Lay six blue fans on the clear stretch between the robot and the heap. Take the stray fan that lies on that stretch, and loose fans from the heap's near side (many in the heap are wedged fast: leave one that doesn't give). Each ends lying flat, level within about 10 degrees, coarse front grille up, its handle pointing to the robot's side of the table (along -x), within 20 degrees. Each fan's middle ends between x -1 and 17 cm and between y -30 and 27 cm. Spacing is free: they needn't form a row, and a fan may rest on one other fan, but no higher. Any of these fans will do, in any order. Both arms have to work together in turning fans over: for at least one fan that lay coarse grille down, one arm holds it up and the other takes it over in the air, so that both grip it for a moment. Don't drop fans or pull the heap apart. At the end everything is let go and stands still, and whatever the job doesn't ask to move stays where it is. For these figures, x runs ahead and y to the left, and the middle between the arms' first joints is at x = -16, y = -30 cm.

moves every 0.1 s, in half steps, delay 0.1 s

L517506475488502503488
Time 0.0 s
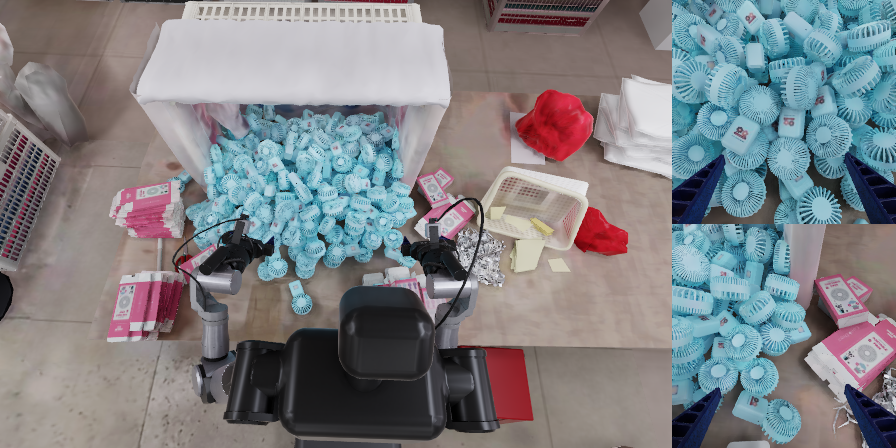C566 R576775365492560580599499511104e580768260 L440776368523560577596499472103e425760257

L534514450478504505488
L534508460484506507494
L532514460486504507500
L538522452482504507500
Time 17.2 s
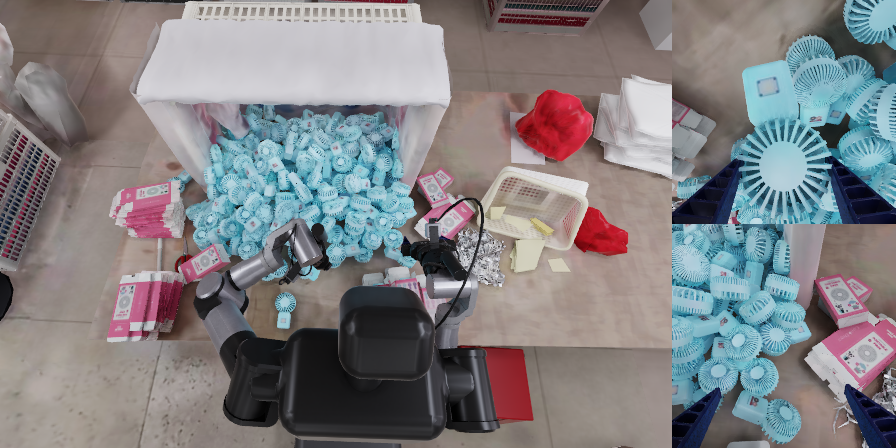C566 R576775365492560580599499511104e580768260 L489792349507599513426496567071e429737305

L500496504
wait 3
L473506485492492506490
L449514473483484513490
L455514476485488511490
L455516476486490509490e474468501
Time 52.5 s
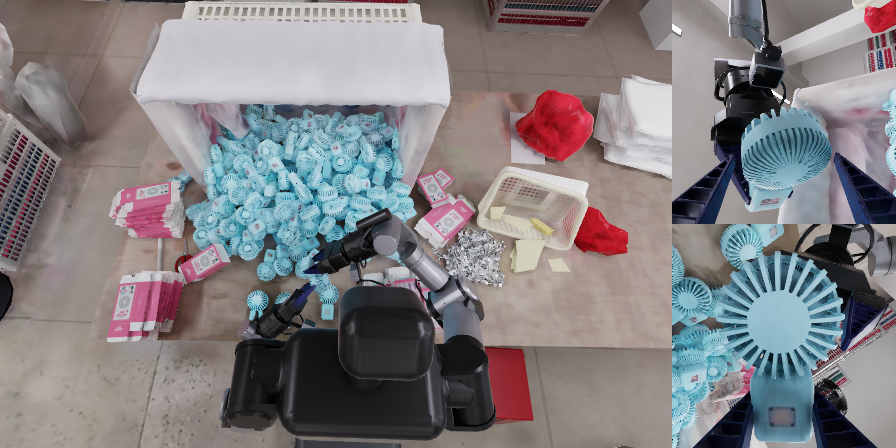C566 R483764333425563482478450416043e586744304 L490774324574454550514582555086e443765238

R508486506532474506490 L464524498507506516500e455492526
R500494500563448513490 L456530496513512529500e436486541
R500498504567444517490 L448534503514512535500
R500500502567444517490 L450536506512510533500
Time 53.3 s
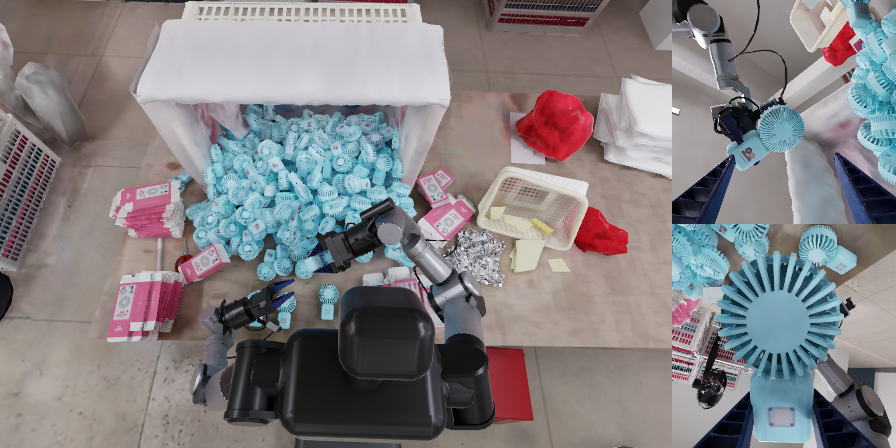C566 R485762333425564482550537421043e586740307 L469789324593485534487572568086e424759254

R511518487542460500490 L453532518508506534500
R525540471519478483490 L457530518508506532500
R521536471511486483490 L471520513505504524500
R521536471509488488490 L475518511503502520500e475478511
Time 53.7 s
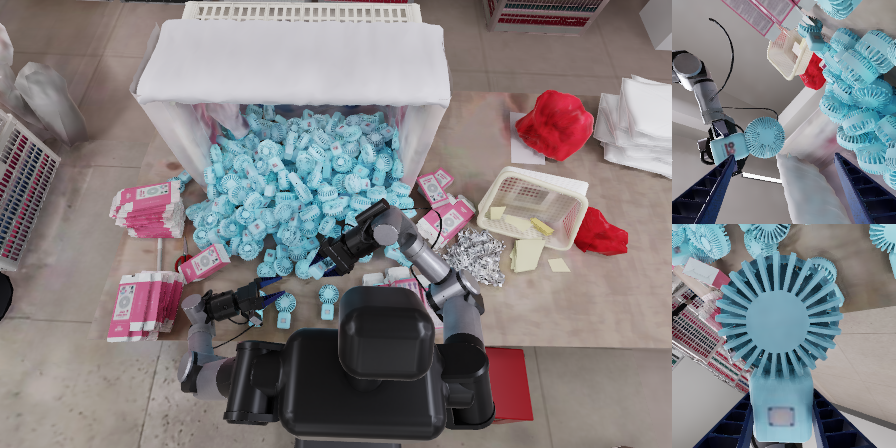C566 R489768329432571480567548443043e585740307 L460795328595505530474564572086e417754260

R528546467511486485490 L473522511505502524500
R530554460511486483490 L471524513503504526500
R528554463513486483490 L473524513503504524500
R528554461513486481490 L471524515505502524500
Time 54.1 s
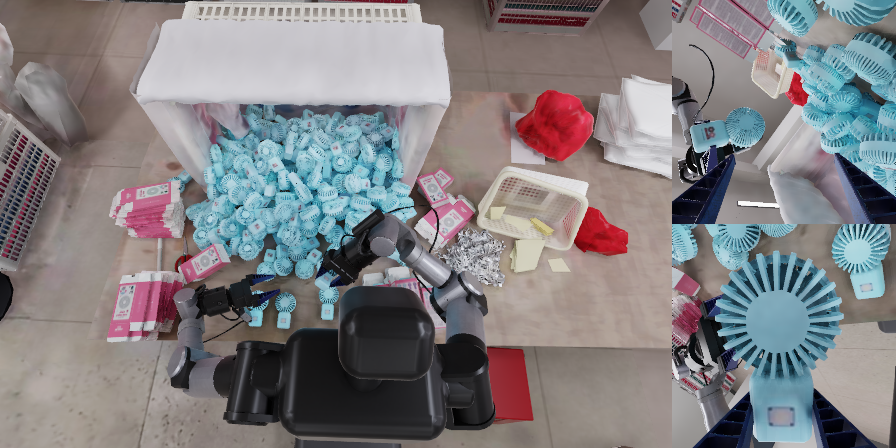C566 R495778322443580481577545454043e588741306 L454800330593520529464557574086e413750262

R528554463513488483490 L471524515503502526500
R528554463513488483490 L473524515503502526500
R528556463513488483490 L473522515503502526500
R526554463513488483490 L473524515503500524500
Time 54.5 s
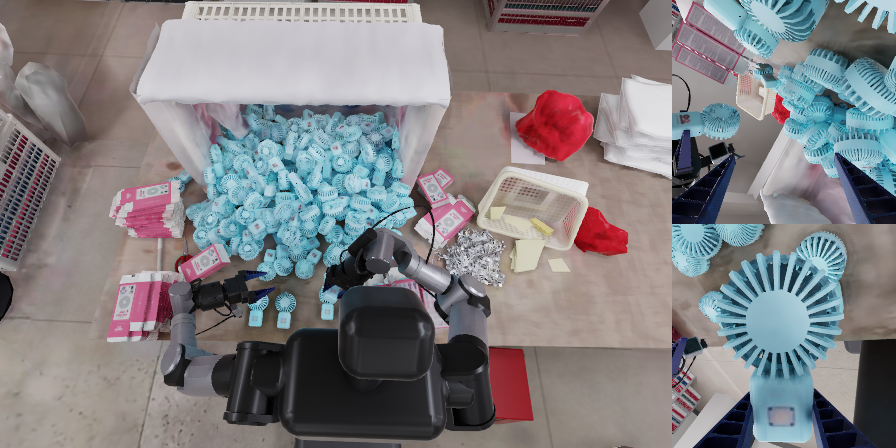C566 R500789316453587485585539464043e590743304 L448805333589535530456549575086e410747263

R526556465513488483490 L473524515503500524500
R524558467513488483490 L475528513501500526500
R526558467513490483490 L475524515501500526500
R524560467515490483490 L477526515501498524500
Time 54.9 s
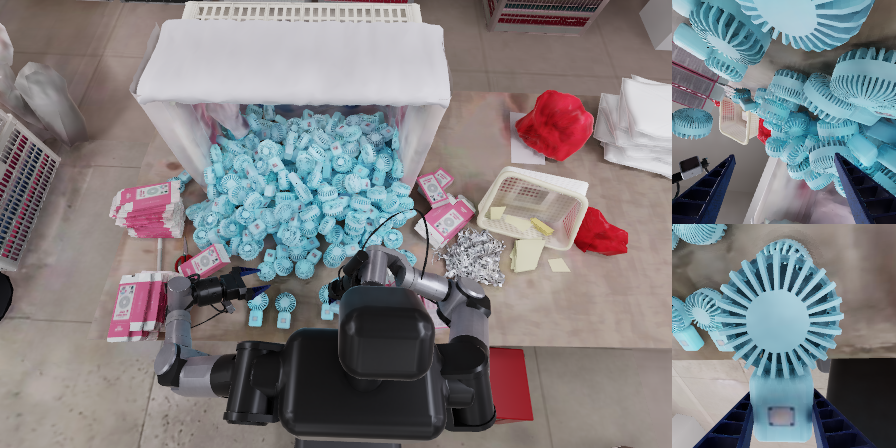C566 R506802309467594492592530476043e590745301 L441811337579553531446537575086e407743263

R522562467515490483490 L477526517501498524500
R520560467513490483490 L479526515499498526500
R519560471515490481490 L481524517499496528500
R517562473519490481490 L485526515501496530500
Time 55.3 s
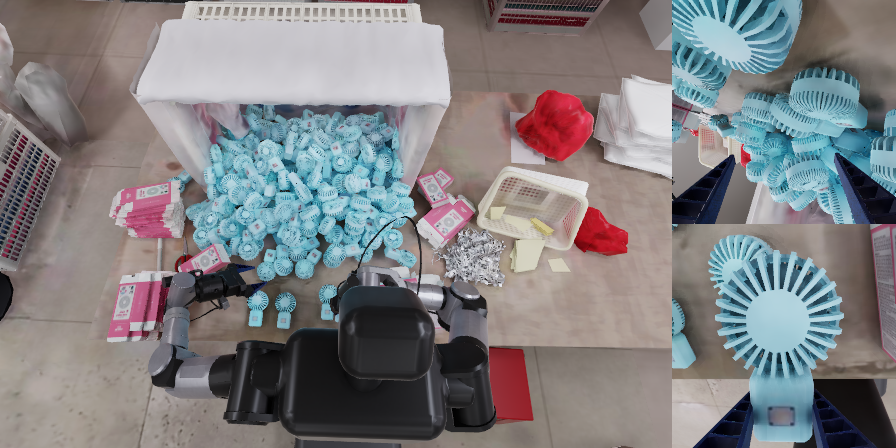C566 R511815304481598502597519485043e589749299 L435817342566567534436525573086e405740261

R513548477515490485490 L490518508501498522500
R511544481515492483490 L496516506499498522500
R509542490519494481490 L494518508499494528500
R505530488513492487490 L502510504501498520500
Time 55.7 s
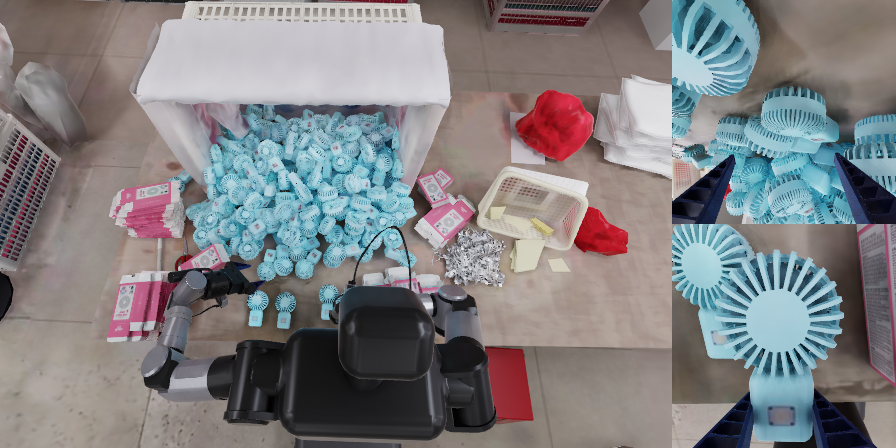C566 R514825300493599514599508492043e584752297 L432821345550579537429512569086e403737259

R504526496506496496490 L506508500500502508500
R504526500 L504510502
R502524496 L502508506
R500518498e498498504 L502506506
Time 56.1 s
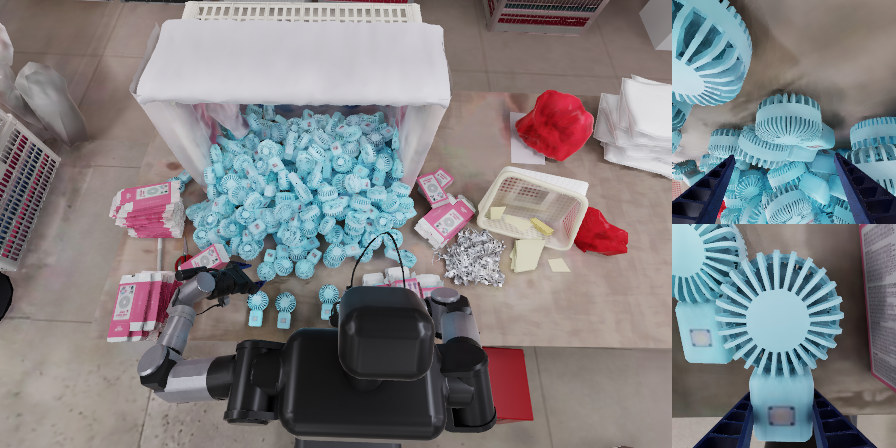C566 R514830299495598517600506494043e582753296 L433822345547580537429510570086e402736259

R500516498e498496506 L502506504
R500512502 L502506502
R500512502 L500506502
R500510502 L500504502
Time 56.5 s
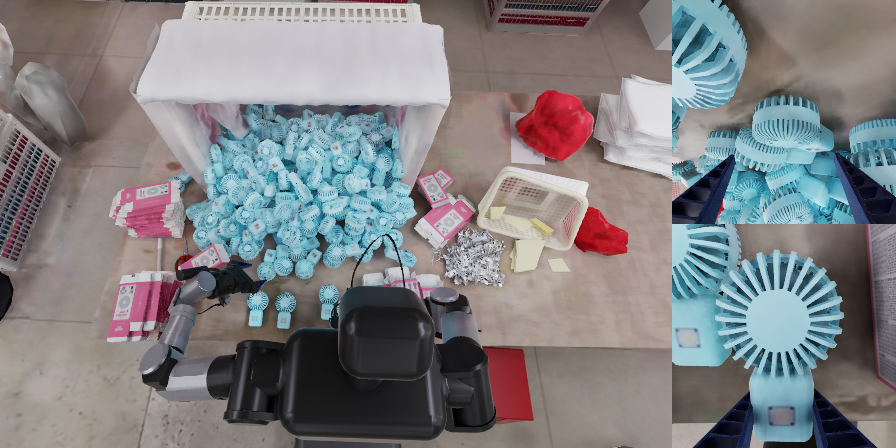C566 R515833299495598516600506494043e582753296 L433823345547580537429509570086e402737260

R500512500 L502504502
R500508500 L502504502
R500504500
hold
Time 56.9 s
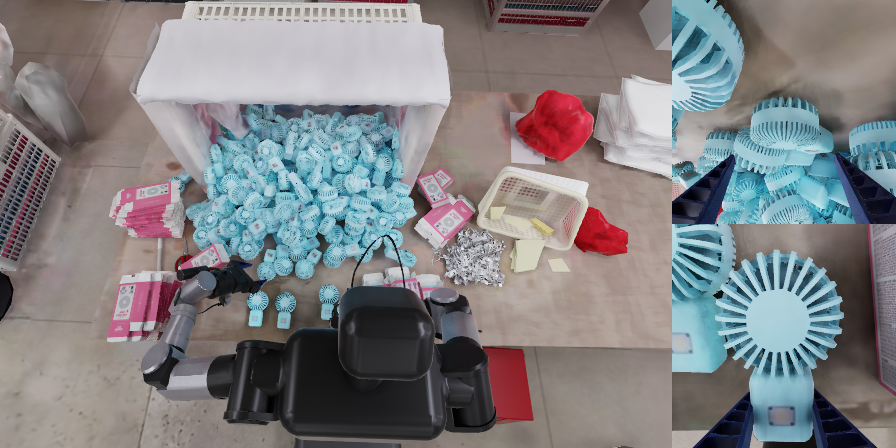C566 R515835299495598516600506494043e582753295 L433824346547580537429509570086e403737261

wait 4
R500500500500500500515 L514524509495498512500
R500500500500500500515 L529548521491496522500
R500500500500500500512 L535532518497502516500
L523522513
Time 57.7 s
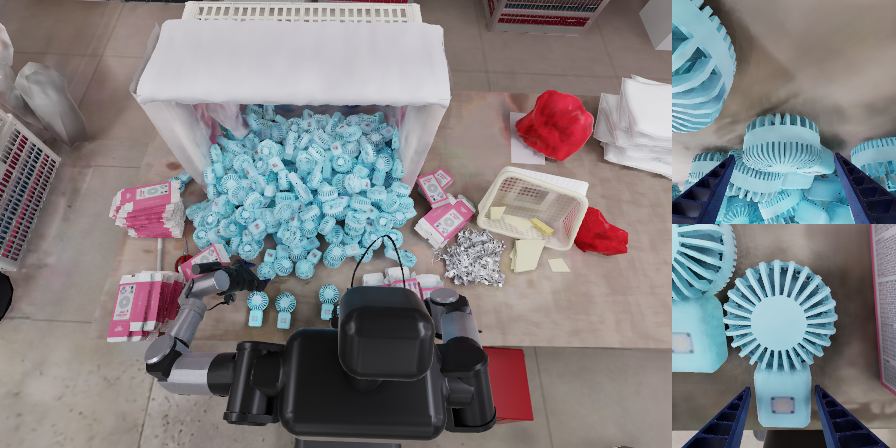C566 R515835299495598517600506494056e582753295 L437831348537586534427504568086e404738265

L515526511
L511522511
L506516510
L502508506500498500460
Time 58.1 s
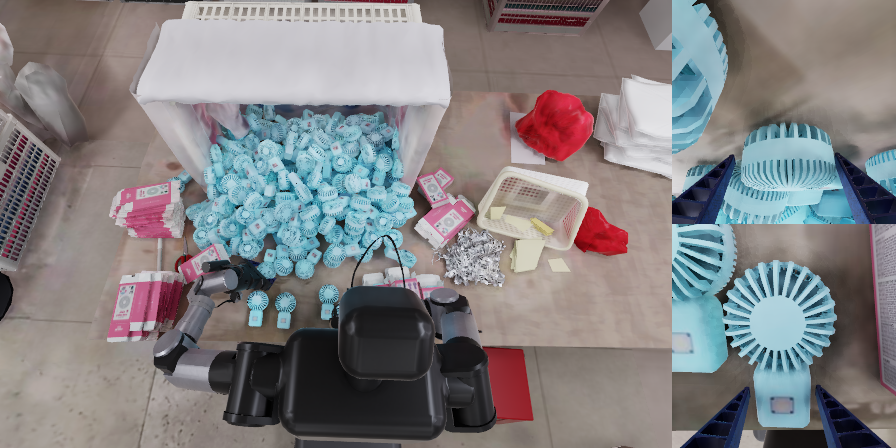C566 R515835299495598517600506494056e582753295 L439835350537587534428504569086e406741268

L500502504500498500460
L500498502500500500460
L500498502500500500460
L500498502500500500460
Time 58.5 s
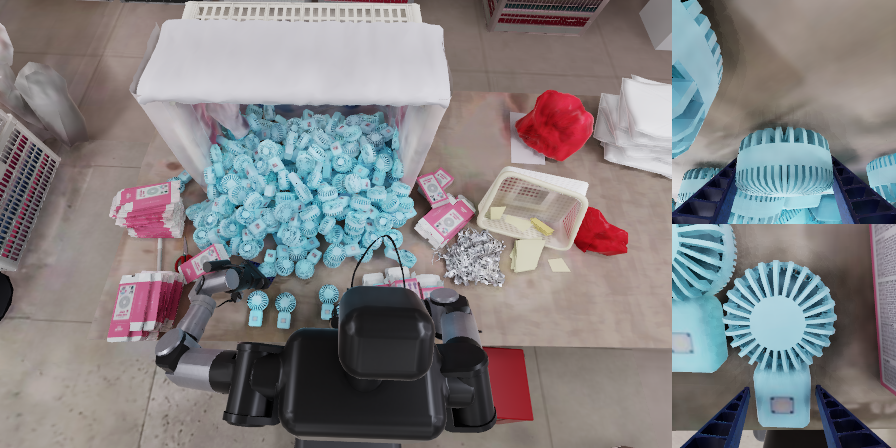C566 R515835299495598517600506494056e582753295 L439836350537587534427504569071e407742268

L500498502500500500460
R502478498 L491498488
R504454496 L485496475
R508422508 L478476457
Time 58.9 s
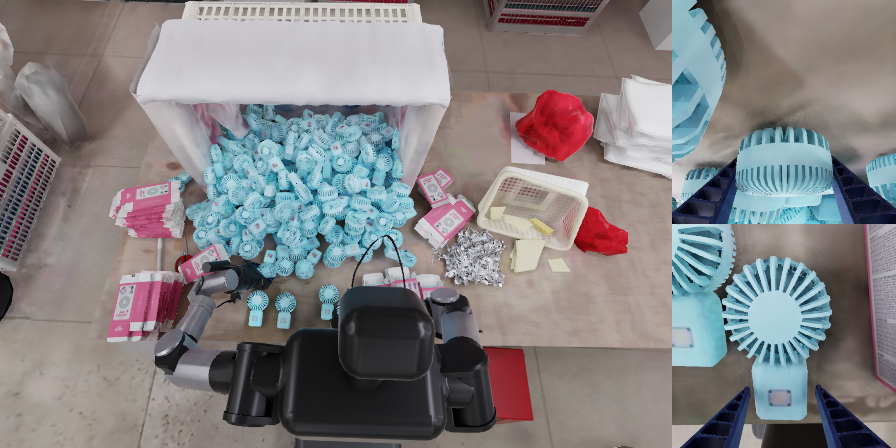C566 R516831298495599516600506494056e583752297 L438836348536587533427504569071e405739266

R515402517 L477452447
R522398537 L486424453
R527402551 L496404458
R516444537e518456535 L503438480
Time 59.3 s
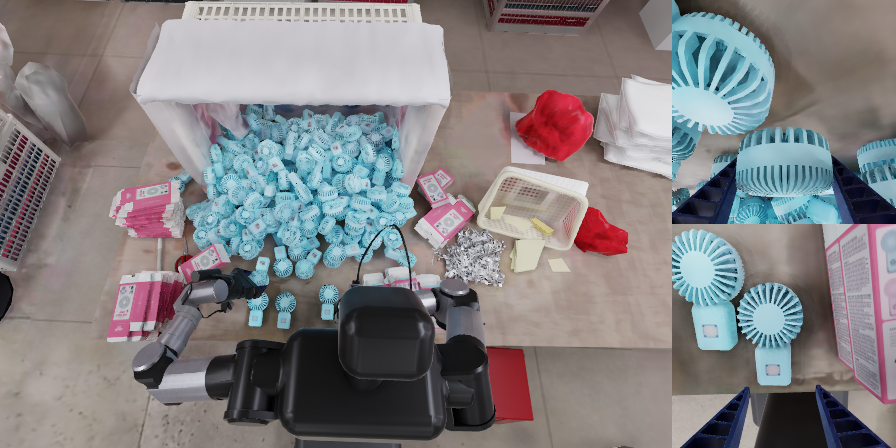C566 R521811304495599515600506494056e586746302 L434821338536587534427504568071e399730258

R501482514e503474522 L506484492e497494488
Le504508492
hold
hold
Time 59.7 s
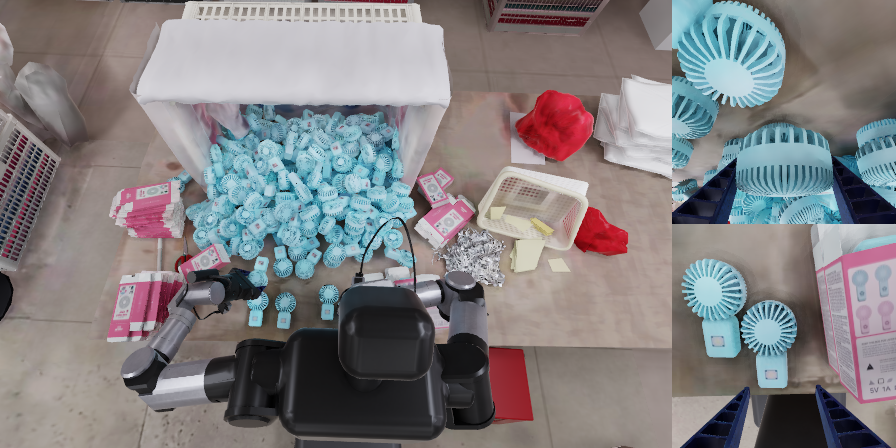C566 R521809305495598516600506494056e588742305 L434819337537587534427504569071e397725255

hold
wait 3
R496486504496498508514 L500470500
R492474506493496518514 L500440500
R494482508497498512508 L500456504
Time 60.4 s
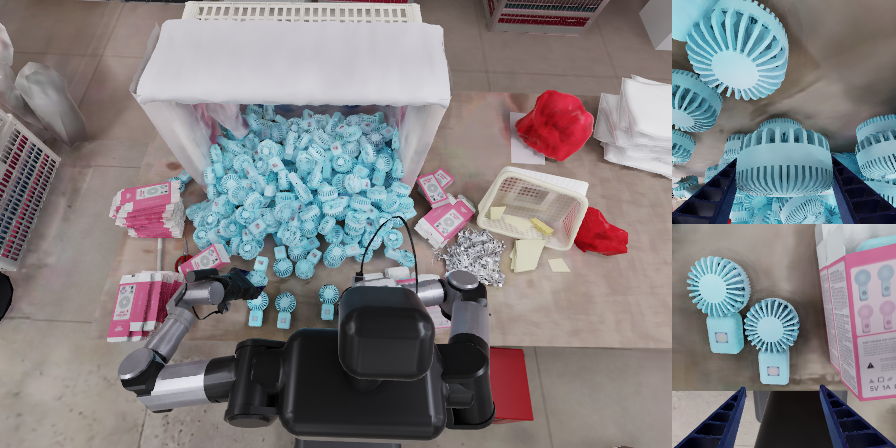C566 R520807306490598514599511496066e590741305 L434815337537587533427505568071e396724255

R494482506495498512500e526476507 L502488500515536513490
R488474507491494518500e540472504 L500502496529570527490
R491468518493496520500 L498500502534576530490
R489468511493496522500 L498498504534576530490
